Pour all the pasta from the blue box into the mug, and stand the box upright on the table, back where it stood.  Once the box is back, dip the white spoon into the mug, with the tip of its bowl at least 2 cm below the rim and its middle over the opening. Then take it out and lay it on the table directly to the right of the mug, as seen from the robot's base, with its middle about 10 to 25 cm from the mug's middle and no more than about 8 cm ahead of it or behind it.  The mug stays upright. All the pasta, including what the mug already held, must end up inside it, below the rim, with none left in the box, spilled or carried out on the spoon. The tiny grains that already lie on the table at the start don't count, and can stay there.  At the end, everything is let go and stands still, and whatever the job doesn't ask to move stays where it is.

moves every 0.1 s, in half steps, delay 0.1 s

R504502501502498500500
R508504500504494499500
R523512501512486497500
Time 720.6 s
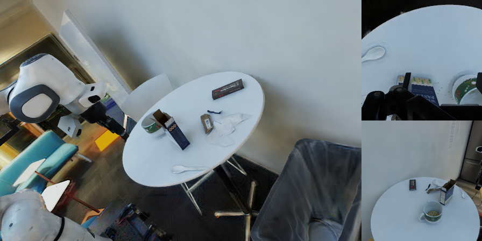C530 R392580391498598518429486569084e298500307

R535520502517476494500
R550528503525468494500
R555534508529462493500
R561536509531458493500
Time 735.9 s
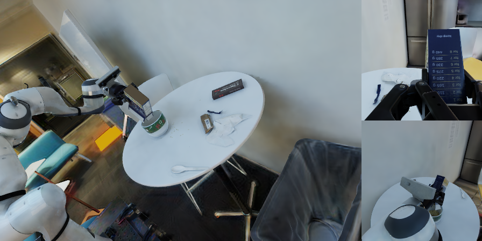C530 R396571448567505426426502433043e307527398

R471528562456504467490
R473530561454506469490
R476530557459506472490
R480530549462506478490
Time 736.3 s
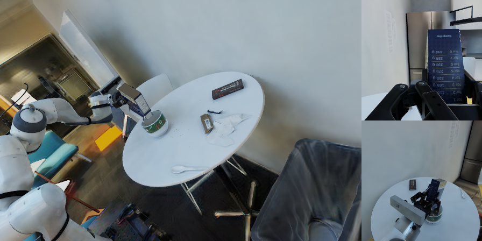C530 R389571456565478428426503432043e304540406

R491528535475506487490
R505524521483506496490
R521516502498506509490
R532512487508506519490
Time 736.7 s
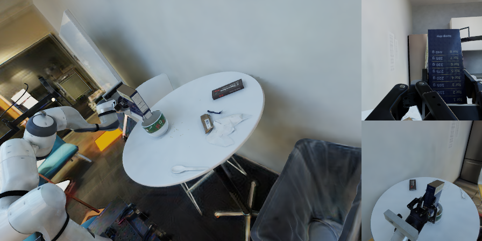C530 R386572460563467430427503432043e303548409

R546508469521506528490
R556512457529506541490
R566514448537502547490
R569518440542500550490
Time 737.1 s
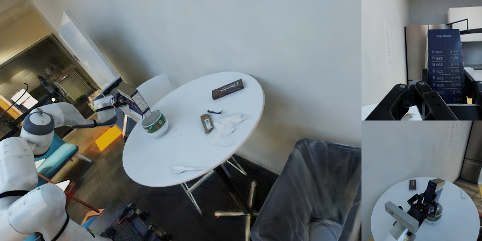C530 R390569457564477426425503434043e304544408

R565524434544498550490
R559530434546498549490
R555538434545498547490
R549542436545498547490
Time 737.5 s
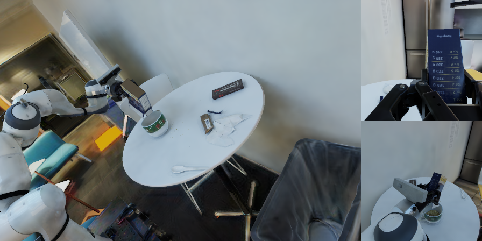C530 R399566449565509424424502435043e310526398

R547546436545496547490
R544548439547496547490
R540550440547496545490
R536550443549498544490
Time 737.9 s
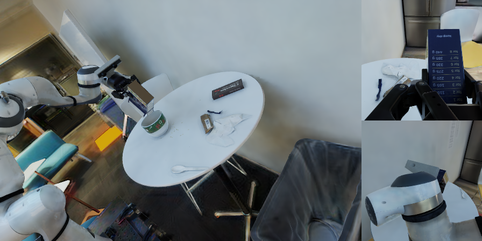C530 R406567442562532428424501435043e315514388

R530554448549498544490
R523558456550498542490
R516564464550498542490
R511568469550498540490
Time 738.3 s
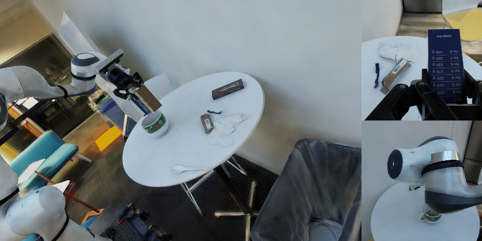C530 R412570434553558438423502436043e322504374

R507570474550500540490
R505568476550500540490
R505566478550498540490
R505562478549498538490
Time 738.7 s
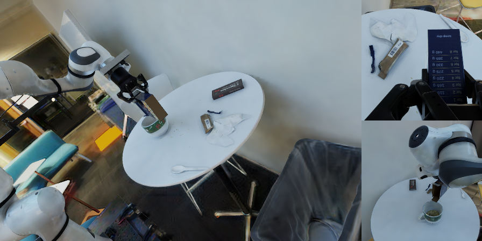C530 R415577429540578452421503439043e327499362

R505560478549498538490
R506556480551498538490
R506554482551498536490
R506550482553498535490
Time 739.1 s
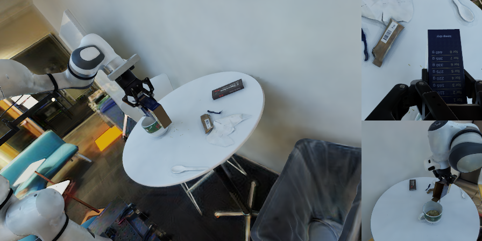C530 R418584424522594473419503442043e330496350

R507546484552500533490
R507542484552500533490
R509538486552500531490
R513536485552500531490
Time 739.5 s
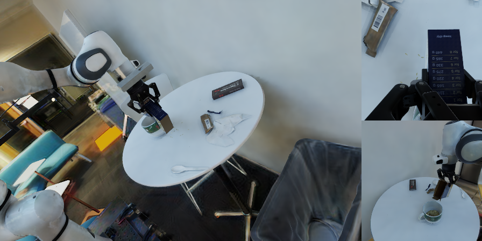C530 R419589421507600493417502444043e333495343

R515534484552502530490
R519532485551502528490
R523532485551504526490
R525530484549504526490
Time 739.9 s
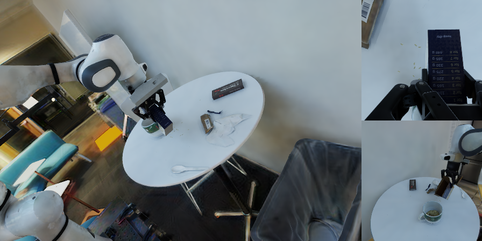C530 R420594417487597520416500446043e335495339

R526524488534504515490
R528526488529502512490
R523526491525502513490
R522526489526502515490
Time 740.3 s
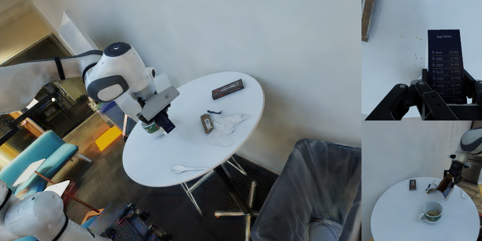C530 R422596416477589539414501448043e336496340

R526524486516502509490
R528520488514500507490
R529516492514500507490
R531516491516502509490e523516556
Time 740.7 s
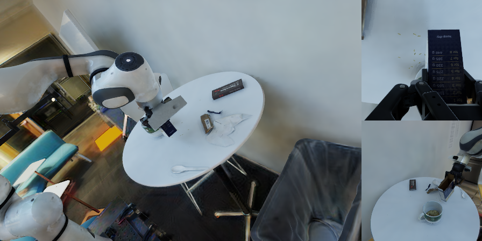C530 R422598414471583547414499449043e337496345

R532516489513502505490e523516548
R530516489511502504490
R525514494511500504490
R522512499509500502490
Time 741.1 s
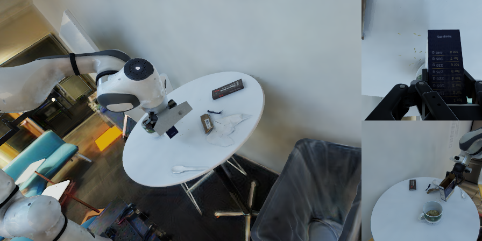C530 R423599412468579553414499450043e339497349

R523512501
R523512501
R521510502
R521510502
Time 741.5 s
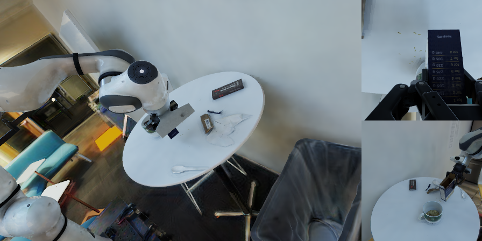C530 R424600412467578554414498450043e340498350

R519508502
R516510498
R512508499
R506504501
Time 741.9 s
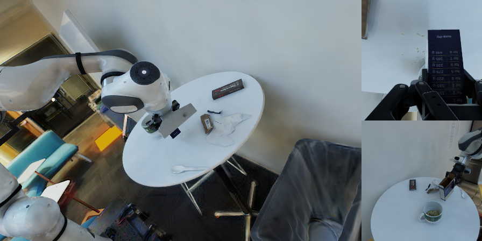C530 R426601412468578554414500450043e341499352

hold
hold
hold
R498496498
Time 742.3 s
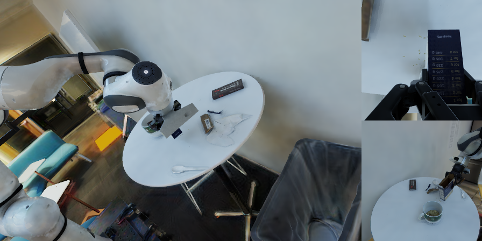C530 R426601412468578554414500450043e341499353

hold
hold
hold
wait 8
R498502498
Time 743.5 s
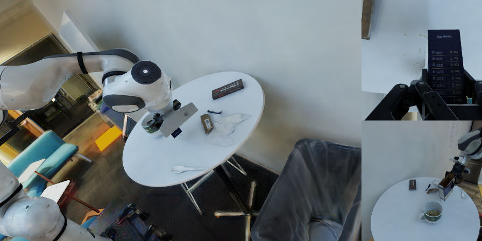C530 R427600412468578555414500450043e341499353

R497504497
R498504498
hold
hold
hold
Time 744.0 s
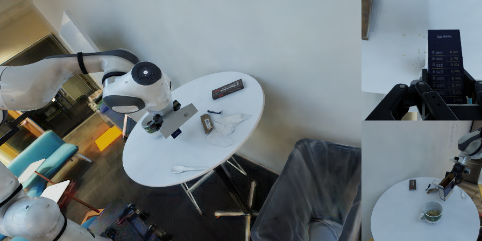C530 R426601412468577555414500450043e341499353

hold
R502502498502500502490
R502504498505500503490
R505510493512498508490
R508516490519496510490
R515532486523496511490
R522548487525494511490
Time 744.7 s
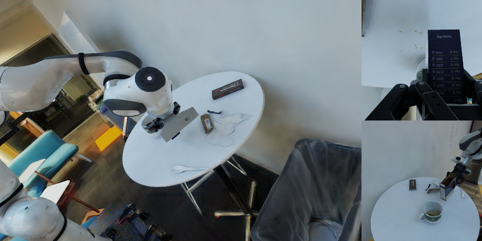C530 R425600410464571561414499450043e343500354

R523562495518494508490
R525568501513494505490
R522566507507494505490
R521556510504494501490
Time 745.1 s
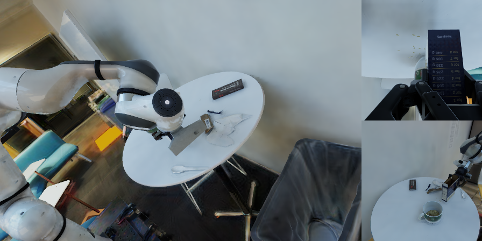C530 R425606408460563567414499449043e349504359

R519548510502494500490
R519538510
R519534510
R518530508
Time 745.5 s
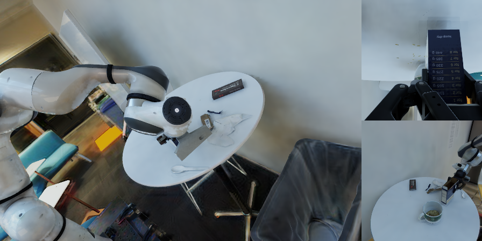C530 R426612408459562567415499448043e352507363

R516530507
R516532507
R516526507
R516522507e521516510
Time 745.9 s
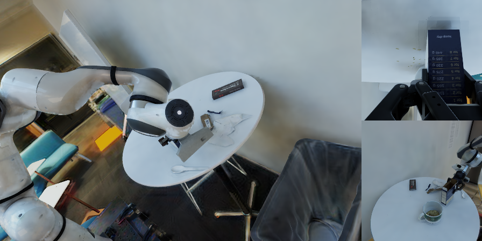C530 R426614408458562566415499448043e353508364

R516518507
R516516507
R515516505
R513514505
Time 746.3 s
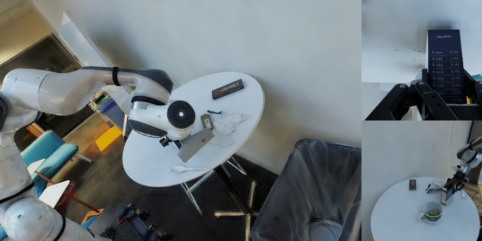C530 R426615408458561567415499447043e354509364

R513514505
R511512504
R507510503
R502506502
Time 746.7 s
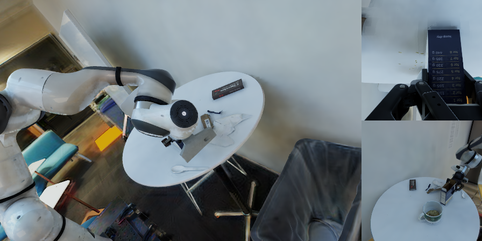C530 R428616409458562566415500447043e355510365

R500502500
hold
hold
R498500500500500500528
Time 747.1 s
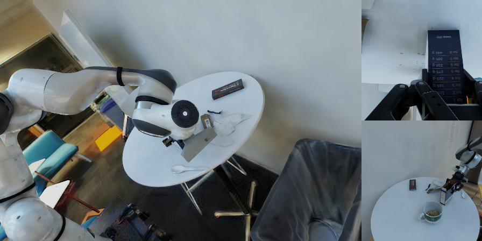C530 R428616409458562566415500447043e356510365

R498500500500500500528
R498500500500500500528
R498498500500500500521
R503494493500500500512
